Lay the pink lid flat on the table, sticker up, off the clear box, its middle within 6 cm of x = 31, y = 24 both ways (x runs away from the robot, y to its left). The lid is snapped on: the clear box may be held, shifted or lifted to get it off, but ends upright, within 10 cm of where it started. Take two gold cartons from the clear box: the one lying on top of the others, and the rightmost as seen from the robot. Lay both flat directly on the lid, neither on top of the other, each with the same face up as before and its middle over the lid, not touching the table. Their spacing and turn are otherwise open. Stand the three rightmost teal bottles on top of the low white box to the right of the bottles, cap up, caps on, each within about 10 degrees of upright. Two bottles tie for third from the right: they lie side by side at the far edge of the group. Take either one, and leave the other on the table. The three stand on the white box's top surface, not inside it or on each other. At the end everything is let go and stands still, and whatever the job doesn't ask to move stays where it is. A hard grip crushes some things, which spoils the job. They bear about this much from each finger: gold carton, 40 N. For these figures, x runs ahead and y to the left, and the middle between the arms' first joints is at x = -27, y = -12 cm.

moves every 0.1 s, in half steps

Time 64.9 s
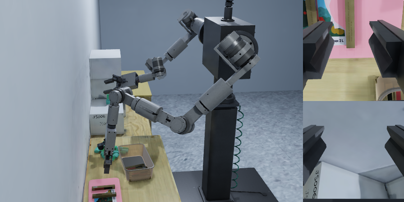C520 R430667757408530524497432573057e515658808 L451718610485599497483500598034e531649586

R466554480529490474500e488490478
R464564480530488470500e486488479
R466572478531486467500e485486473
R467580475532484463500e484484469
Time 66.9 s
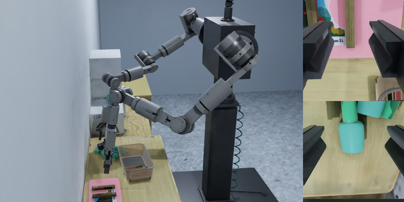C520 R435736722481598498405482474057e501638779 L451718610485599497483500598034e531649586

R515510478496492491500e497488486
R509504485497496495500e498494492
R504500493e500502500
hold
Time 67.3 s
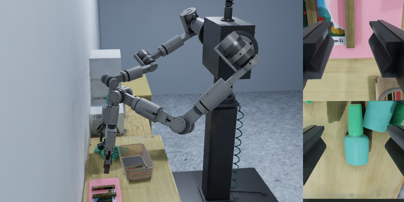C520 R437736720485599496405484472057e501636777 L451718610485599497483500598034e531649586

hold
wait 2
R497504505500498500495
R496506509500496500495
R495506514500496500495
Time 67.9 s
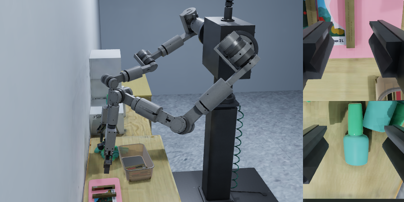C520 R437737721485599496406484470052e501637778 L451718610485599497483500598034e531649586

R494508518500496500492
R492508516500496500492
R492510516500496500492
R493512512
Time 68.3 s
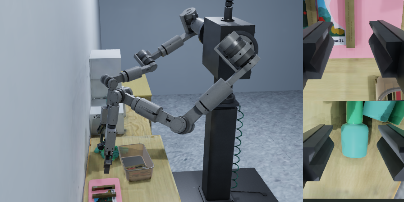C520 R435739724485599495407484467043e500637780 L451718610485599497483500598034e531649586

R494514510
R497514503500498500500
R498514500
R498512499
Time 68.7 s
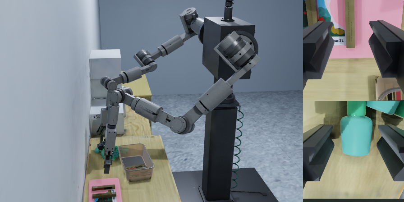C520 R434742725485599495407484467043e500637779 L451718610485599497483500598034e531649586

R500508498
R500506498
R500506500
R500504500500500500495
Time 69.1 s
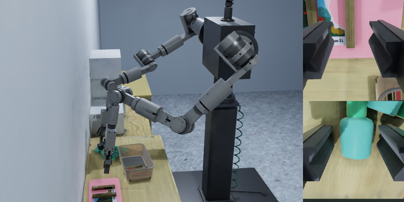C520 R434743725485599495407485466042e500637778 L451718610485599497483500598034e531649586

R500502500500500500495
R500502498500500500492
R498502499498500500492
R498498499498502500492e508506498
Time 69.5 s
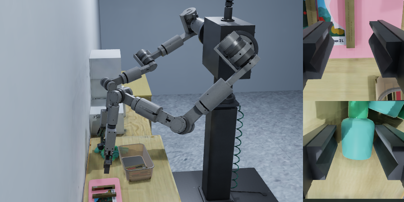C520 R434743725486599495407485466034e500636778 L451718610485599497483500598034e531649586

R498498500500502500492e510506498
R502492500500500500492
R502486500500500500495
R500480502500500500495
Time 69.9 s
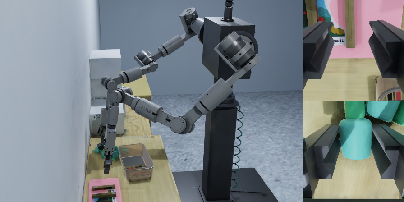C520 R434741724485599494407484466029e501638779 L451718610485599497483500598034e531649586

R499474502498502500506
R498474500490506502500
R500476500484508504500
R501480504477514506500
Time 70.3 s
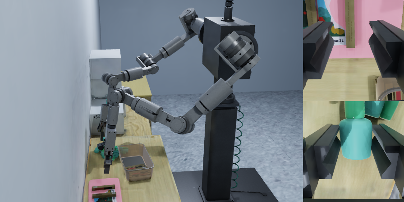C520 R434735723482597486406479472029e504644787 L451718610485599497483500598034e531649586

R500482502470518505500
R501484506468518506500e551560565
R500480502467518508500e556554558
R503486503472516505500
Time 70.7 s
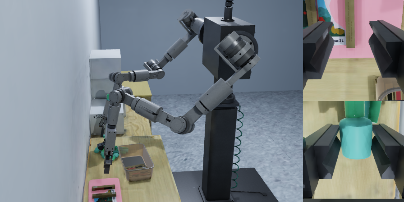C520 R434731723475591467405471490029e513655800 L451718610485599497483500598034e531649586

R503488503478512503500
R500494502488506503500
hold
hold
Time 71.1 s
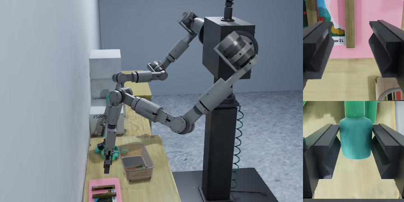C520 R434730724472588462405469497029e517658804 L451718610485599497483500598034e531649586

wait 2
R506500499498500499500e502500500
R516500490492500494500e508504500
R532500482484500487500e518510498
R545494472475502484500e531516499
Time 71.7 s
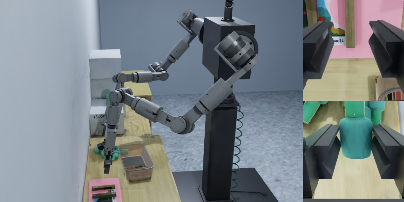C520 R438729721477586454404474500029e520660804 L451718610485599497483500598034e531649586

R554486470466502480500e540520502
R553476472458504480500e546522503
R545466481453508479500e555524505
R533454494448512482500e559522504
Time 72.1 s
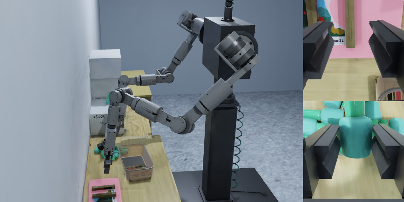C520 R448722716486570430401489509029e530664805 L451718610485599497483500598034e531649586

R515444517445518487500e564522507
R499442546446524491500e566520510
R482442577448530497500e568518510
R472446610451536502500e569516512
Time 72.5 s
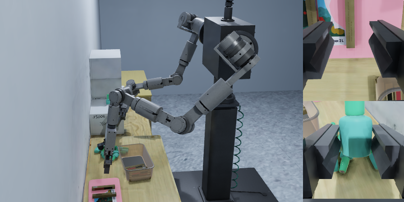C520 R446710728473539412404500529029e544668807 L451718610485599497483500598034e531649586

R468454642456542505500e569514514
R470464668463546509500e567510514
R478476685470546512500e564508515
R489484695479546514500e557504515
